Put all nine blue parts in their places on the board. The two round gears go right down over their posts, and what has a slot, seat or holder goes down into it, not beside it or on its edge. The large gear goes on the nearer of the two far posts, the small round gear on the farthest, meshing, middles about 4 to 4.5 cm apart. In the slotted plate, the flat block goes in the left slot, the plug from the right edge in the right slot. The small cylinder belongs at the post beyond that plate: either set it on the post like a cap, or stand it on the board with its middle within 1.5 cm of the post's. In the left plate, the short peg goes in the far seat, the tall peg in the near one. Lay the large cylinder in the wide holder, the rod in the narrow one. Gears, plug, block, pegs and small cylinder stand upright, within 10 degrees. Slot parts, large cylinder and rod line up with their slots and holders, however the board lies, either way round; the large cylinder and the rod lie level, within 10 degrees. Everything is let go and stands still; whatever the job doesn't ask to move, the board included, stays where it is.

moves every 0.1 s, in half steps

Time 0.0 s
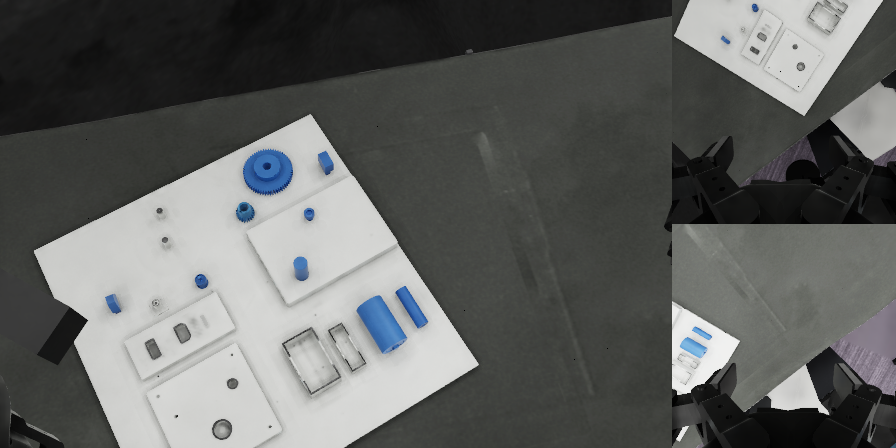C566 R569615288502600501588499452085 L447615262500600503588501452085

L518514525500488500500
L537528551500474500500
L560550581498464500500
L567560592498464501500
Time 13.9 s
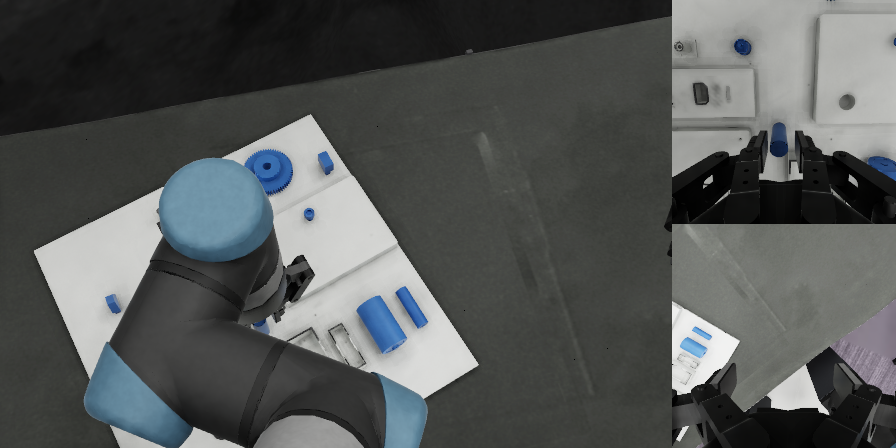C566 R569615288502600501588499452085 L476680301501600501587499549026

L499504498498500501474
L499502498498500501474
L498502500500500502474
L498498500500500500485
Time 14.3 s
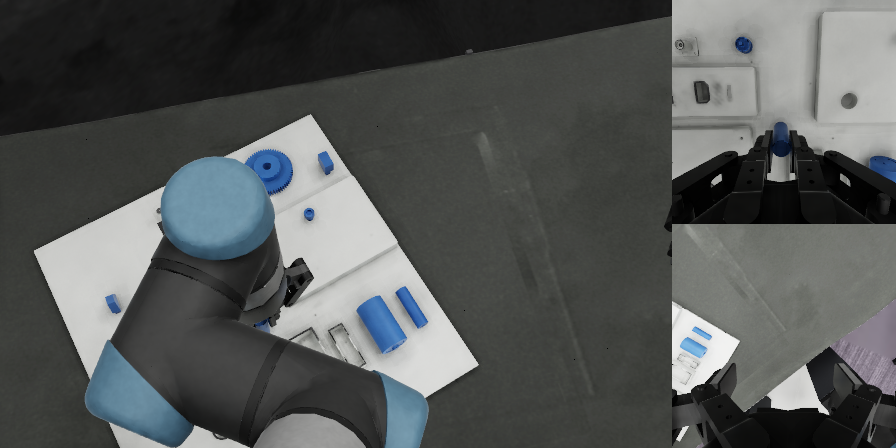C566 R569615288502600501588499452085 L476680301500600500587500549015

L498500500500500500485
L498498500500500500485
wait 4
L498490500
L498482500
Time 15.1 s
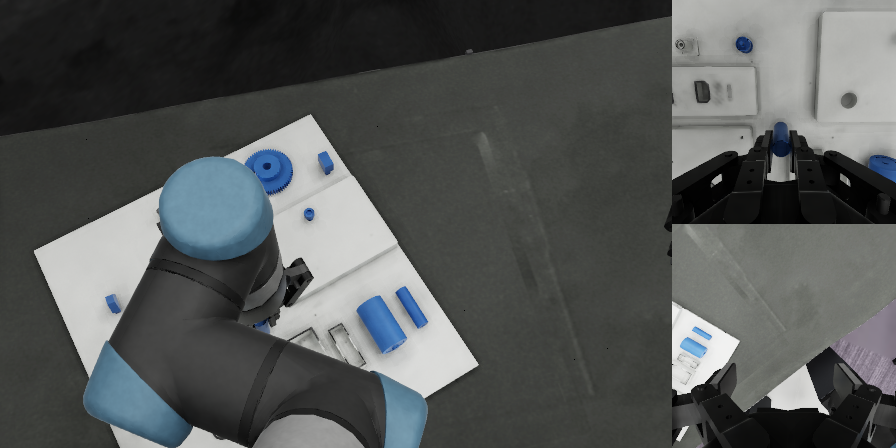C566 R569615288502600501588499452085 L476680301500600500587500549015

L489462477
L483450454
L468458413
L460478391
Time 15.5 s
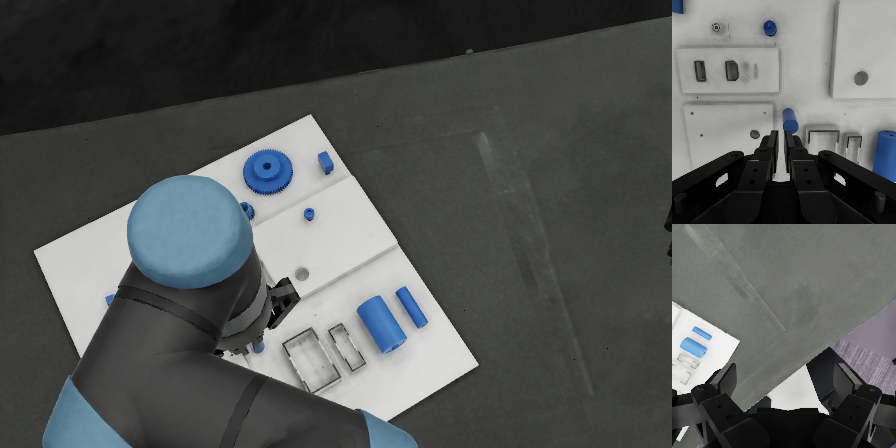C566 R569615288502600501588499452085 L473673290500600500587500549004

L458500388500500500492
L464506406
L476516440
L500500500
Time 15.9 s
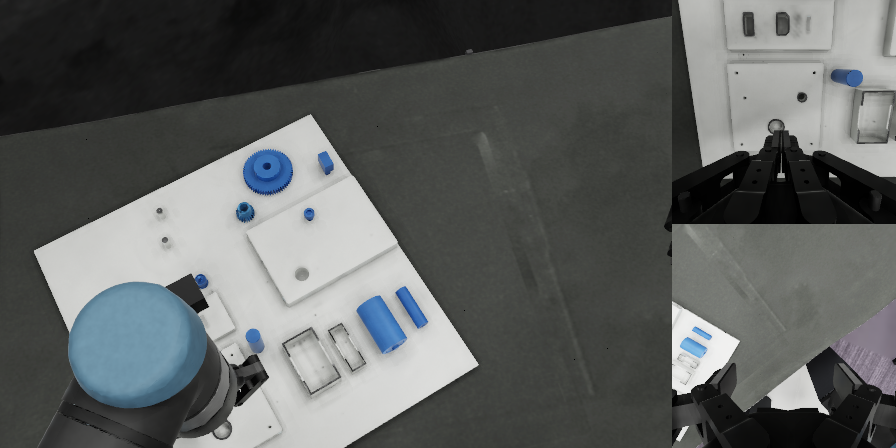C566 R569615288502600501588499452085 L467674275500600500587500549001

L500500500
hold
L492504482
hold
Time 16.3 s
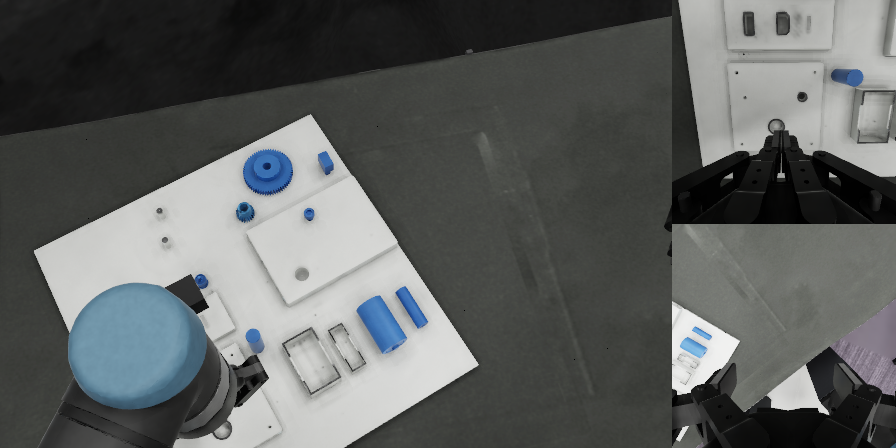C566 R569615288502600501588499452085 L467674275500600500587500549001

hold
L508480517500500500526
L514458533500500500526
L527460563500500500526
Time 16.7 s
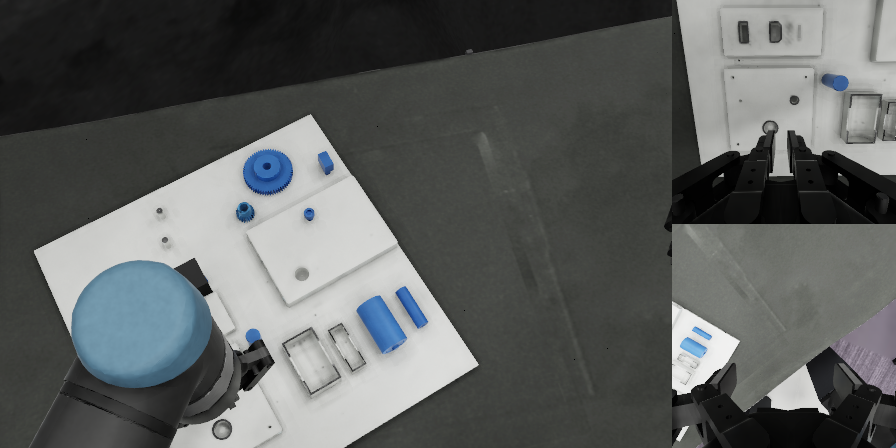C566 R569615288502600501588499452085 L468669279500600500587500549019

L535476579500500500515
L537498582
L534504571
L522514545
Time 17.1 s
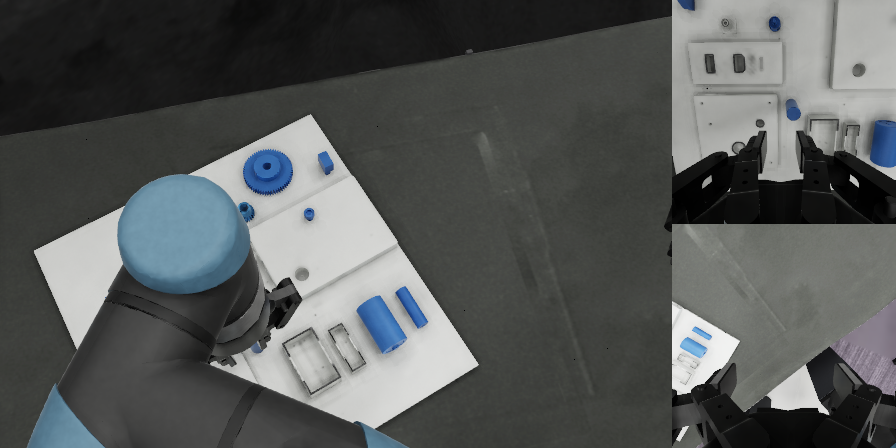C566 R569615288502600501588499452085 L474668292500600500587500549027

L515516531
L507512512
L504504507
hold
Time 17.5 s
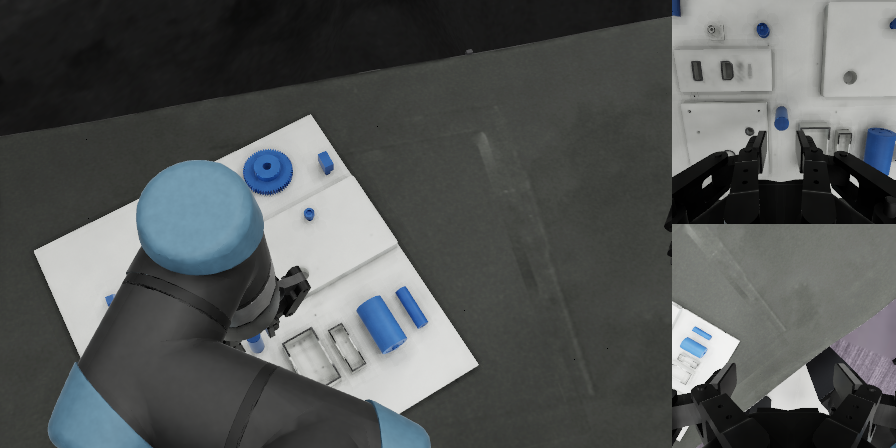C566 R569615288502600501588499452085 L476670295500600500587500549027

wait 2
L498514510
L494528515
L493540513
L497540505
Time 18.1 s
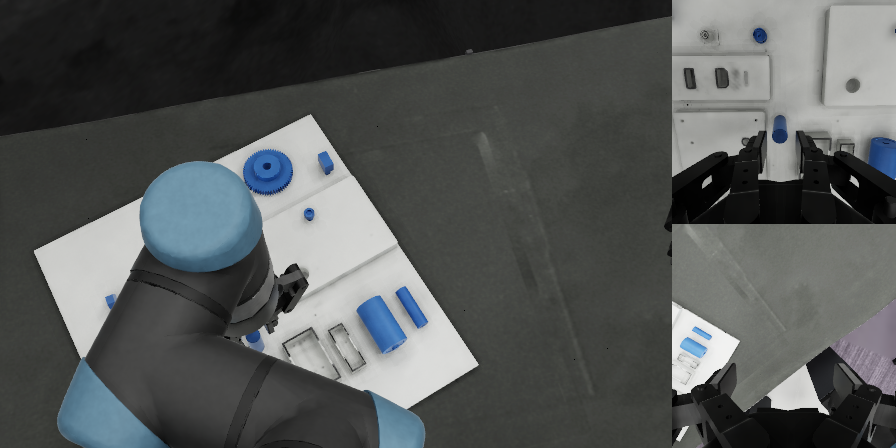C566 R569615288502600501588499452085 L475675297500600500587499549027

L498538500
L498536500
L499524498
L499516498
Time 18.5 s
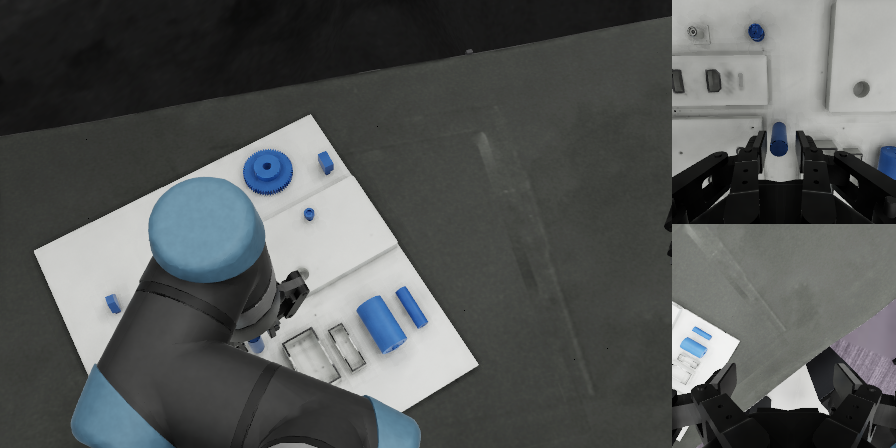C566 R569615288502600501588499452085 L475680297501600500587499549027

L499508498
L499506498
L499504498
L497502497
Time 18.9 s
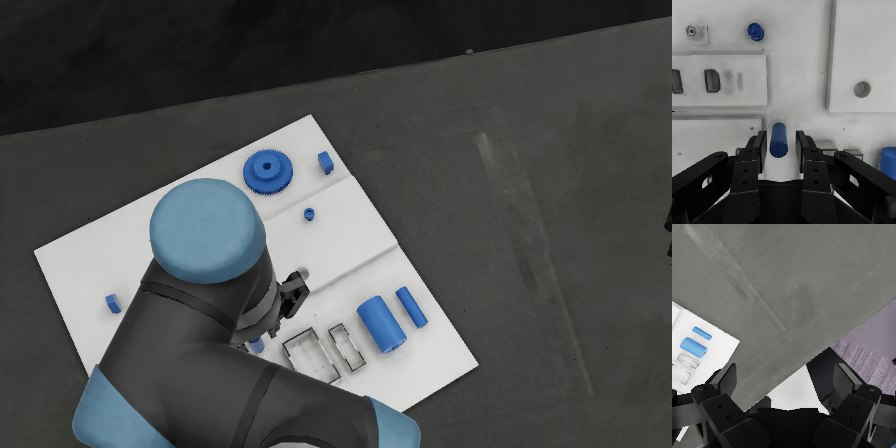C566 R569615288502600501588499452085 L475680297501600500587499549027

L497502497500498502473
L499500498500498502473
L500500498500500502473
L498500500500502500485
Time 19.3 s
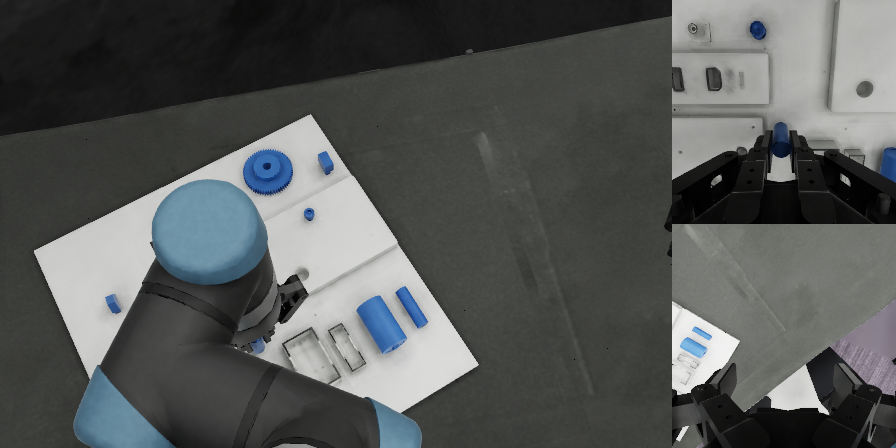C566 R569615288502600501588499452085 L475681297500600500587500550015

L498500500500500500485
L498500500500500500485
hold
hold
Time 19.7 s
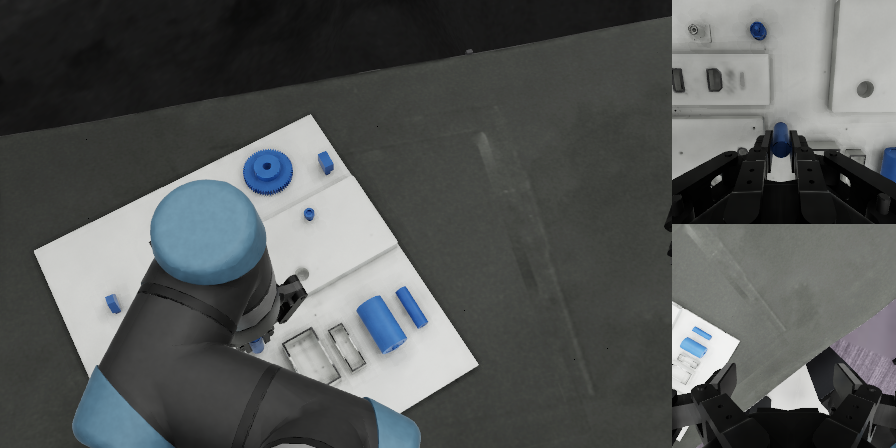C566 R569615288502600501588499452085 L475681297500600500587500549015

hold
L500490500
L500482500
L493466480
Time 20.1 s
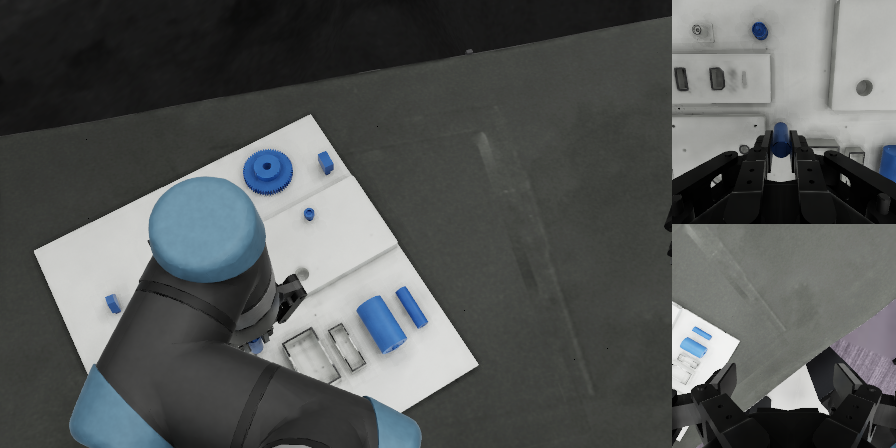C566 R569615288502600501588499452085 L474679296500600500587500549015

L487454462
L473462429
L467478411
L466498407
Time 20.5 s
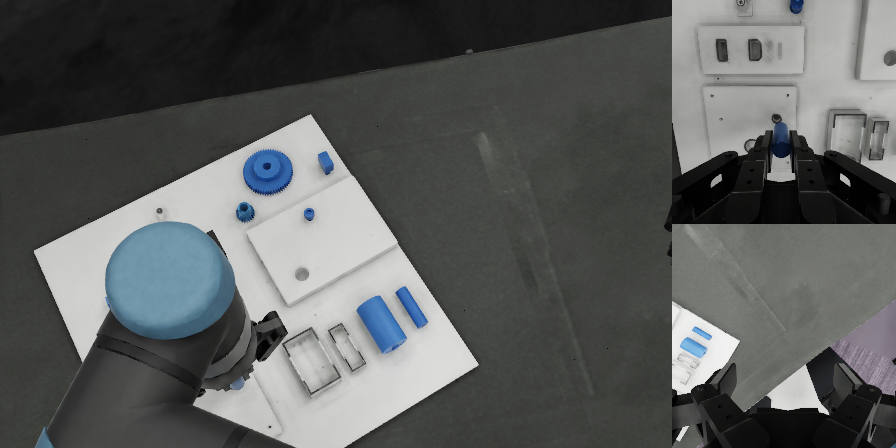C566 R569615288502600501588499452085 L470674283500600500587500549015

L472504423
L482512450
L489516468
L497510489
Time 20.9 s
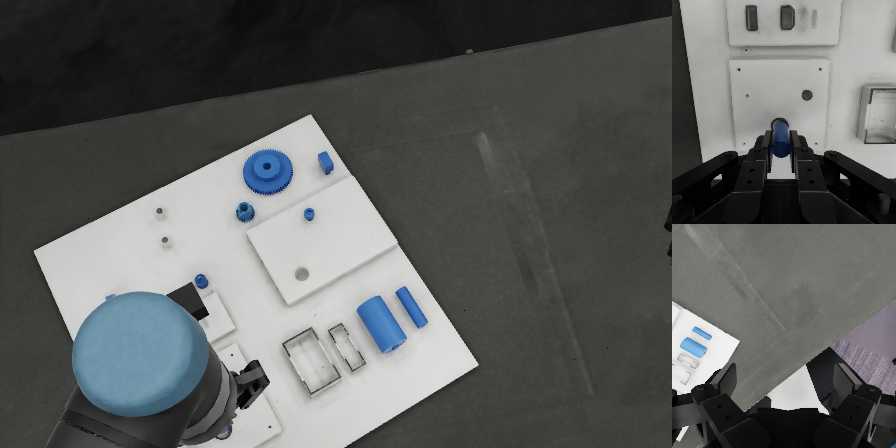C566 R569615288502600501588499452085 L466676274500600500587500549015

L499504496
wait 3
L501502502
L501506504
L501510502
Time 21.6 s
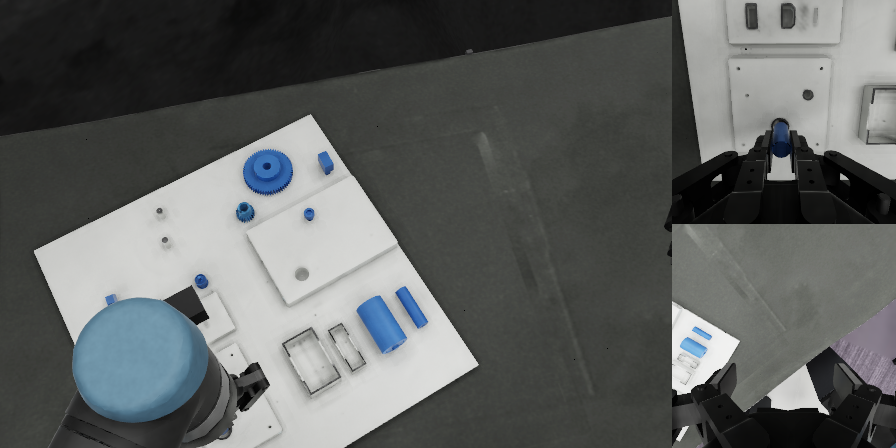C566 R569615288502600501588499452085 L466677274500600500587500549015

L500510500
L500506500
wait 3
L499504498
L497506497
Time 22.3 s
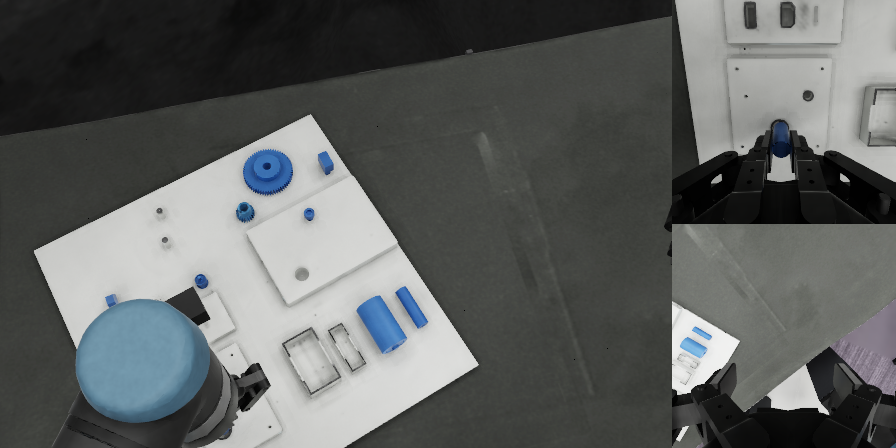C566 R569615288502600501588499452085 L466678274500600500587500549015

L499506498
hold
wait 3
L499502498
L499504498
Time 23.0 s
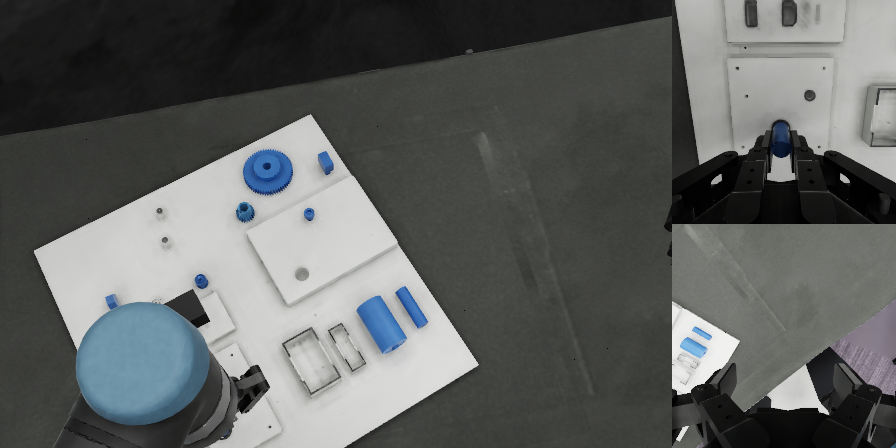C566 R569615288502600501588499452085 L466678273500600500587500549015

L499508498
L500508500
L500510500
L500508500
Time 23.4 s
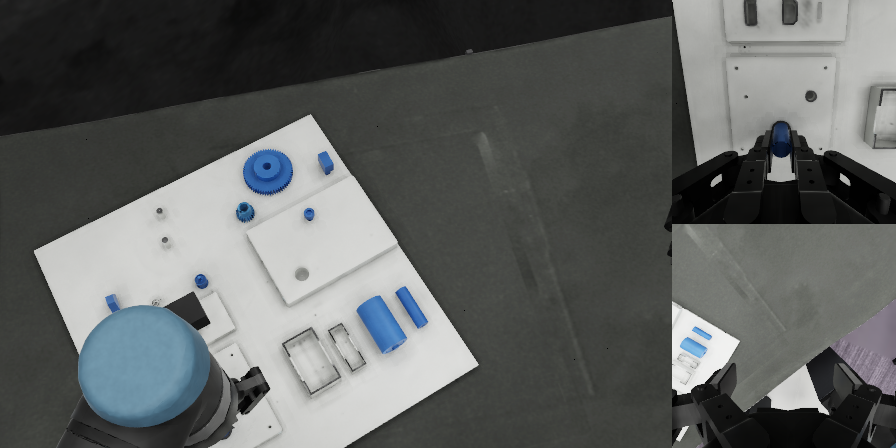C566 R569615288502600501588499452085 L466680274500600500587500549015

L500506500
hold
hold
hold
L500500500500500500514
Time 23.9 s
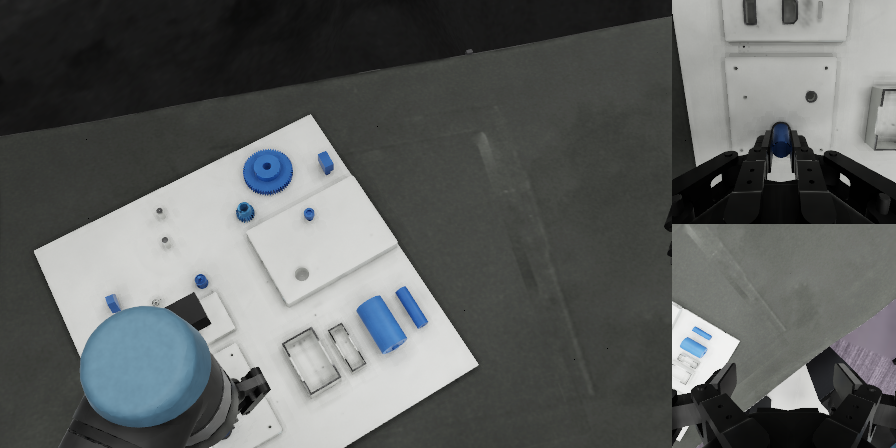C566 R569615288502600501588499452085 L466680274500600500587500549015

L500500500500500500511
L500484500500500500511
L500466500500500500505
L500446500
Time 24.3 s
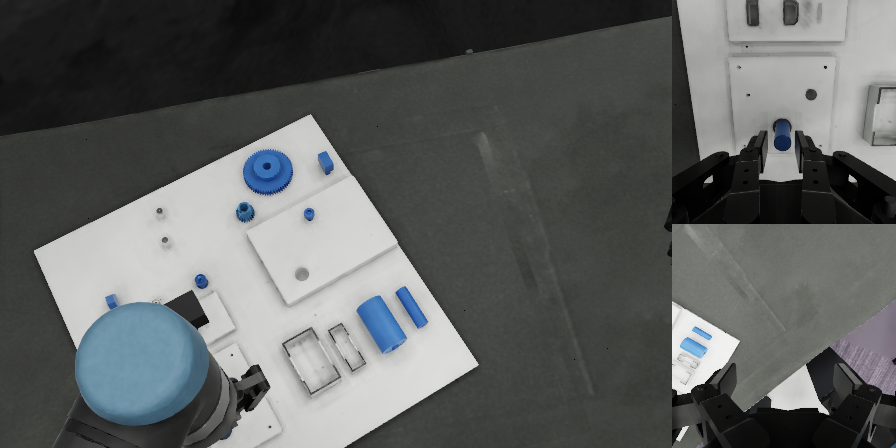C566 R569615288502600501588499452085 L466677273500600500587500549026

L500436502
L530450520500500500515
L558468540500500500515
L594488561500500500515
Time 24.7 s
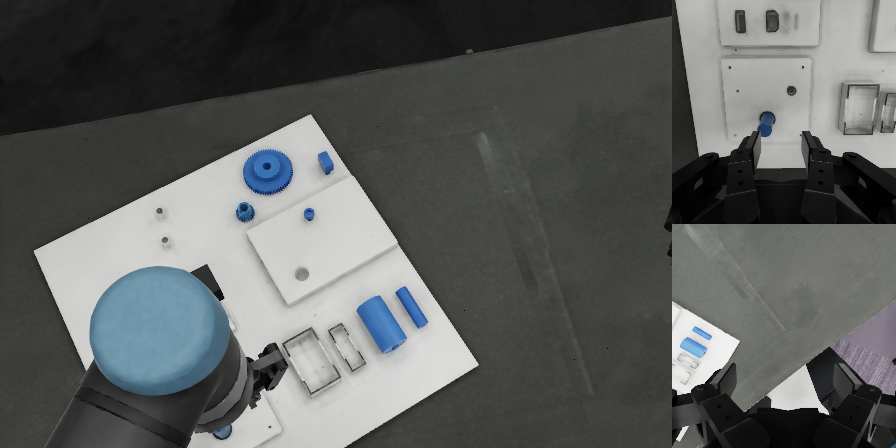C566 R569615288502600501588499452085 L472670277500600499587501549039

L608492571
L622496579
L624496579
L619502576
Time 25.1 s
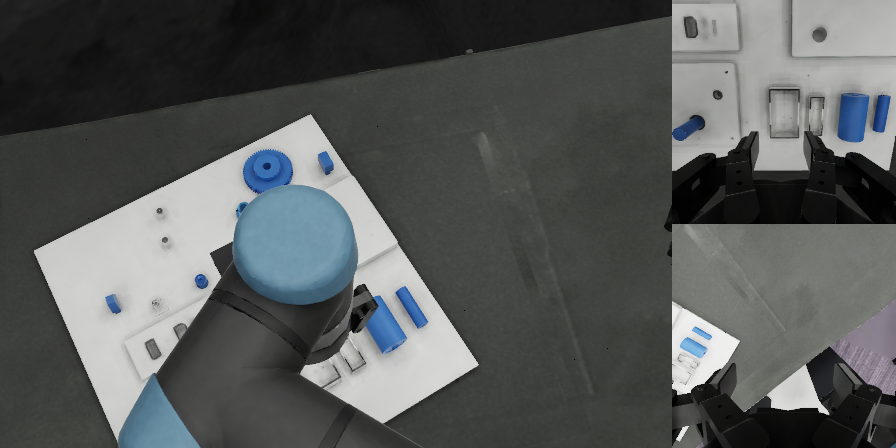C566 R569615288502600501588499452085 L493669291500600499587501549041

L614510572
L588526558
L571536545
L539538524
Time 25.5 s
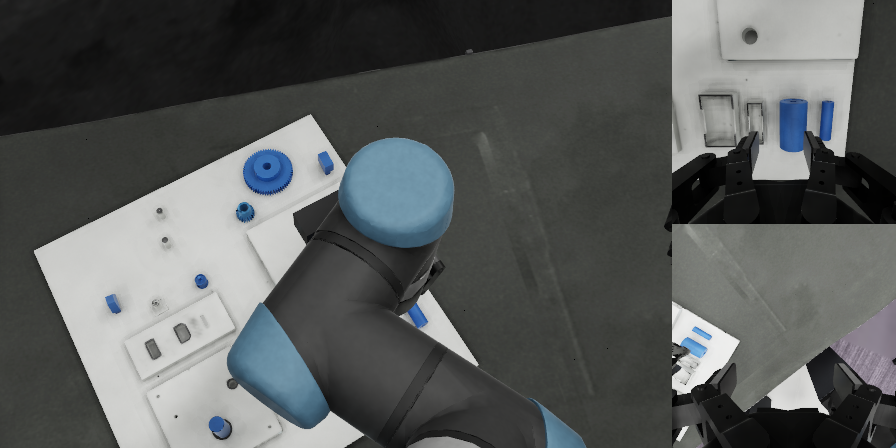C566 R569615288502600501588499452085 L508674300499600499587501549041

L523532514
L507516504
L504506501
hold
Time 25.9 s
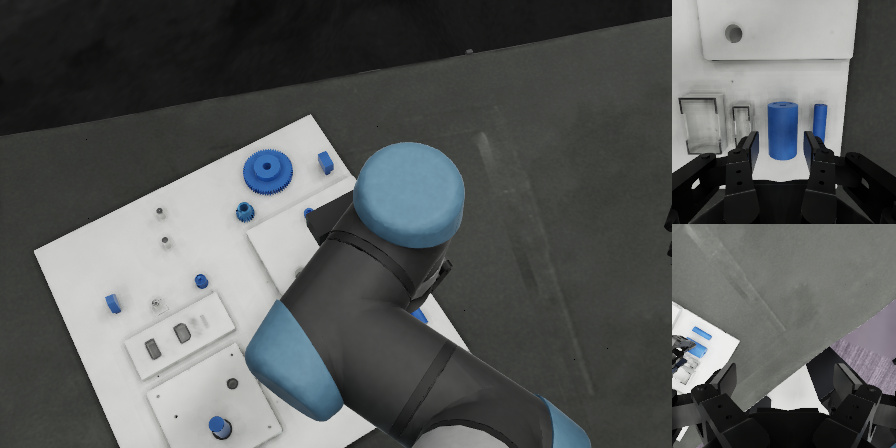C566 R569615288502600501588499452085 L510678301500600499587501549041

hold
L502514500
L502530500
L502540500
L502538500
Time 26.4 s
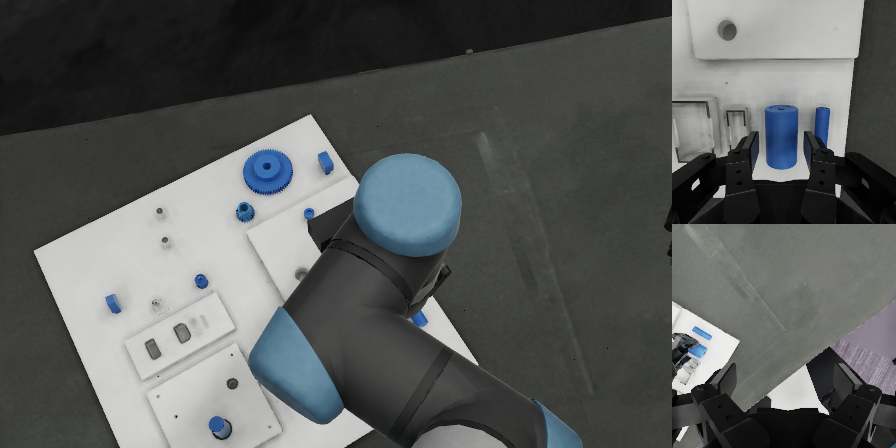C566 R569615288502600501588499452085 L510682301500600500587500549041

L500526500
L500516498
L500506498
hold
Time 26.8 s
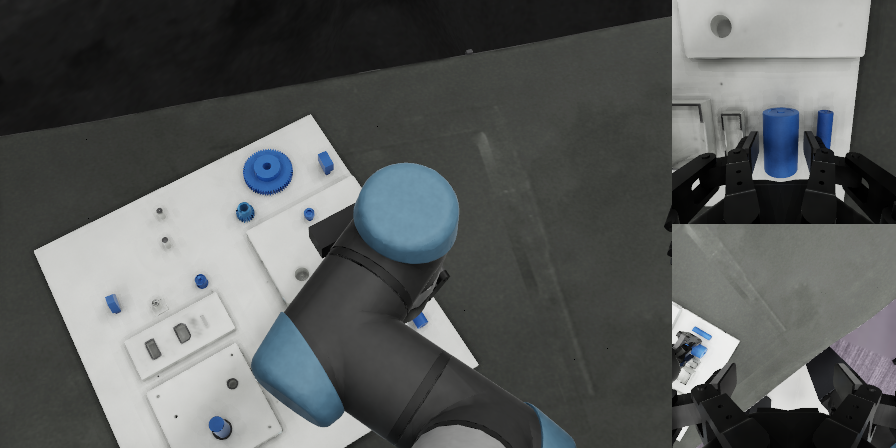C566 R569615288502600501588499452085 L510685301500600500587500549041

L500500500
hold
L500500500500500500460
L500498500502500500460
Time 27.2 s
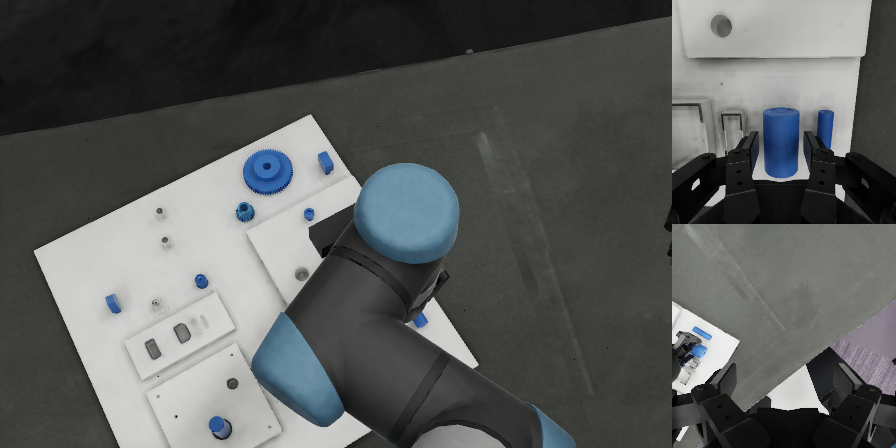C566 R569615288502600501588499452085 L510685301500600500587501549036

L500498500500500500460
L500500500500500500470
L500500500500500500469
L500500500502500500469
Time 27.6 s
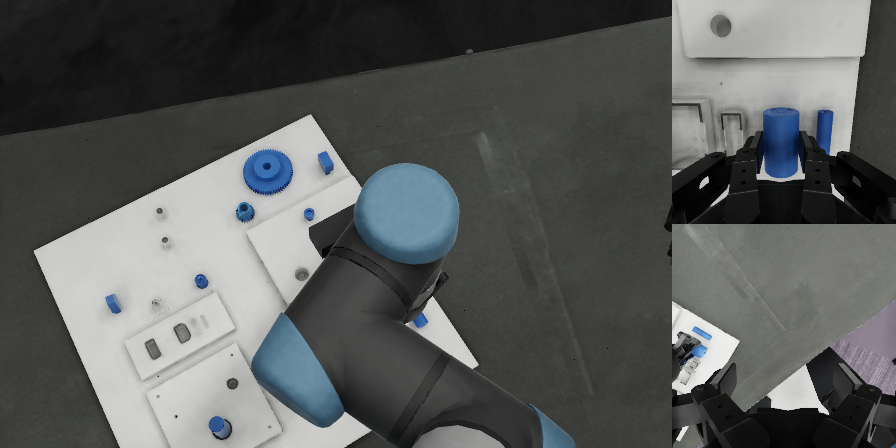C566 R569615288502600501588499452085 L510685301500600500587500549031

hold
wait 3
L500492500
L500482500
L485460494
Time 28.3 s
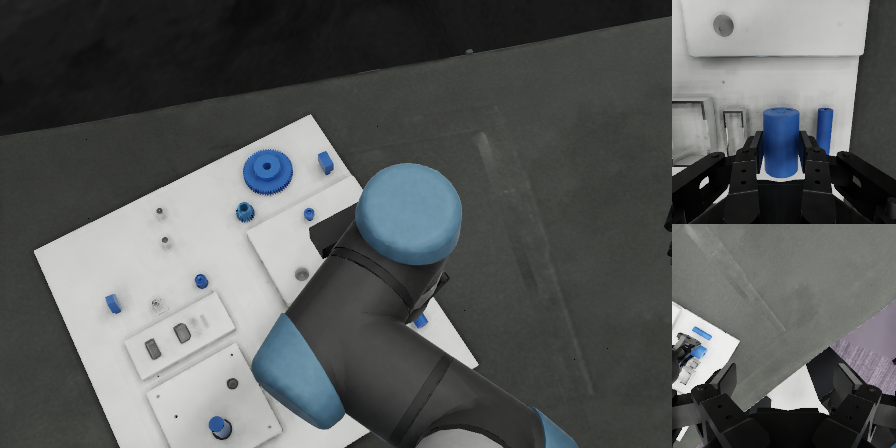C566 R569615288502600501588499452085 L510683301499600500587501549031

L470444488
L439452474
L419470463
L413492459
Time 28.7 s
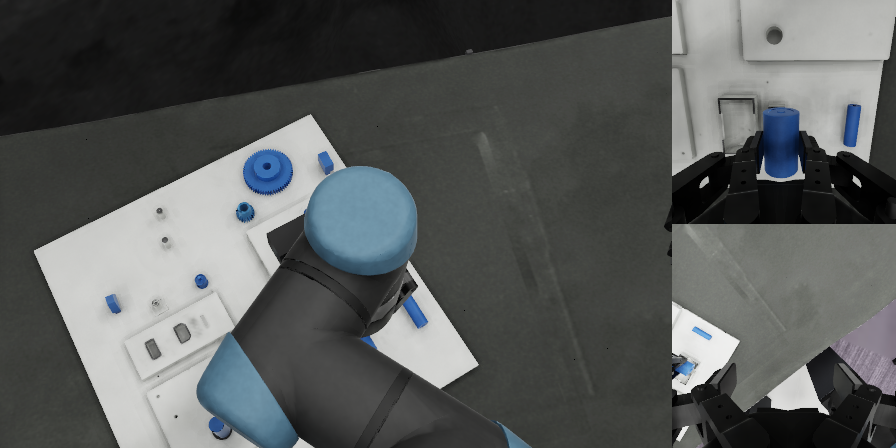C566 R569615288502600501588499452085 L499677296499600500587501549031

L426500465
L452510479
L468514488
L486510497
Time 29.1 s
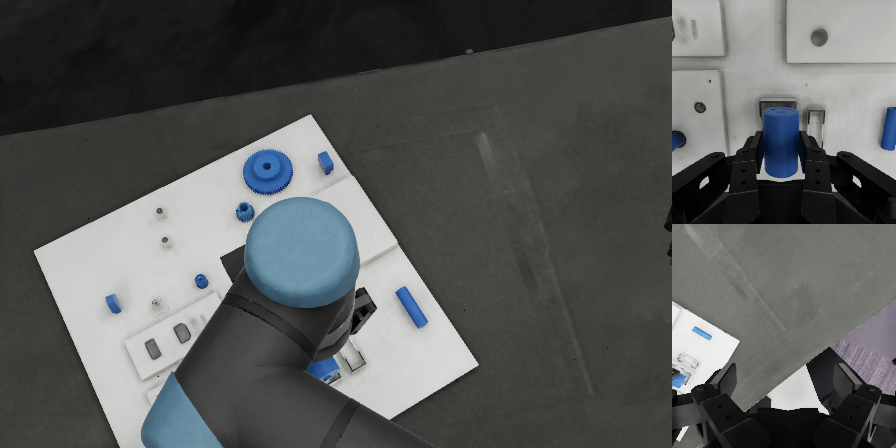C566 R569615288502600501588499452085 L491678291499600500587501549031

L492504498
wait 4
L500502502
L500506502
L500508502
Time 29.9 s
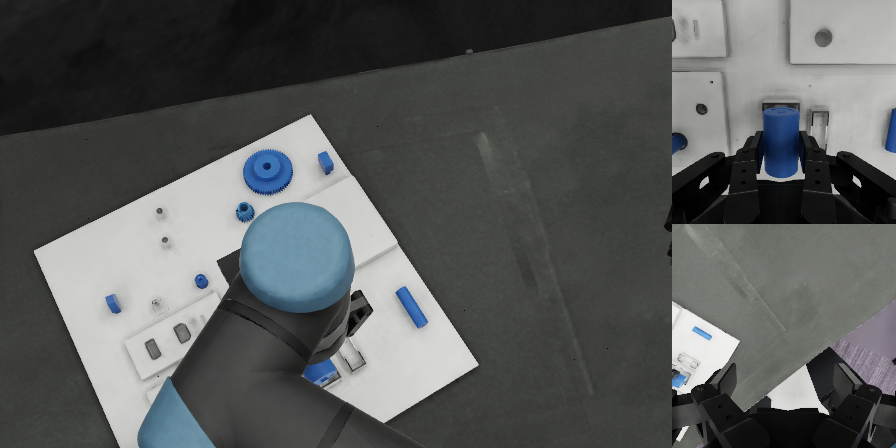C566 R569615288502600501588499452085 L490679291499600500587500549031

L498510500
L498510500
L498510500
L500510500
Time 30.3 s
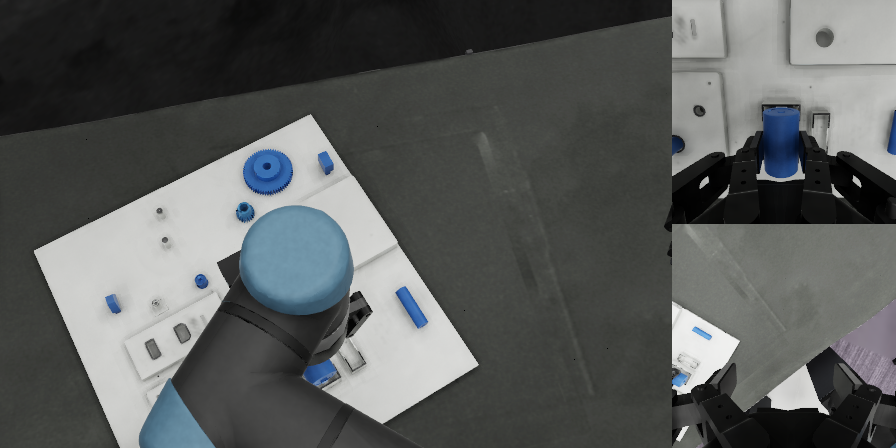C566 R569615288502600501588499452085 L490680291500600500587500549031

L500512500
L499514498
L499516498
L499514498
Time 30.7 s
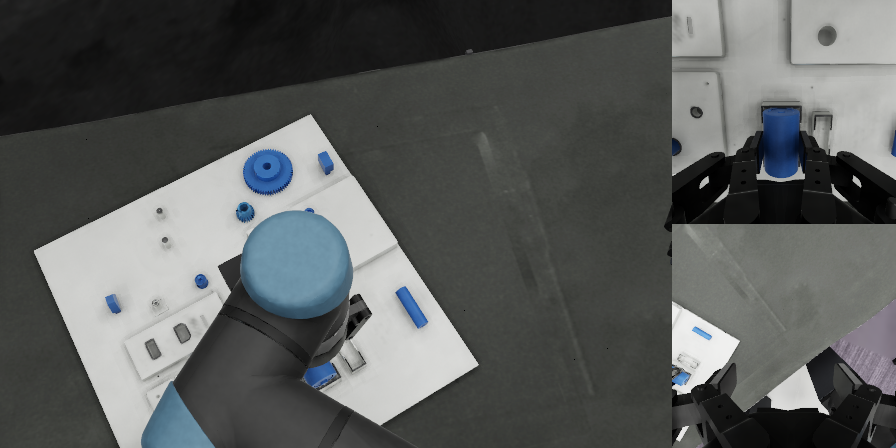C566 R569615288502600501588499452085 L490682291500600500587500549031

L500514500
L500508500
L500506500
hold
